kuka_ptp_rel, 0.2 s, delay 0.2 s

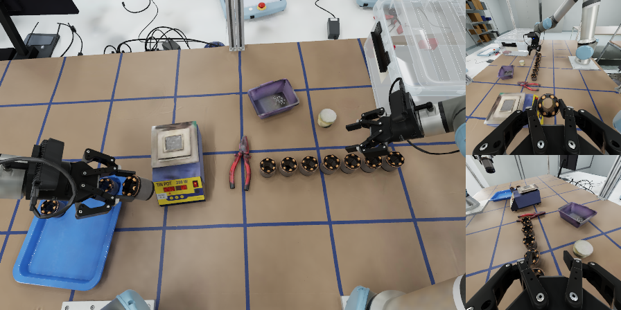R joints 59 -75 117 -108 -44 -114, 524 -310 108, 12 76 -64, 96 -25 -12, 72. L joints -55 -70 -124 -108 47 133, 358 238 264, 7 -78 -62, -100 -9 0, 51. Camera 179 -8 793, 41 4 -91, -3 -100 -6

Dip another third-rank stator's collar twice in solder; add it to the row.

R: PTP_REL {A1 6.64, A2 -0.53, A3 -2.01, A4 -1.69, A5 -1.73, A6 5.67}
R: GRIP(72.8)
L: GRIP(10.8)
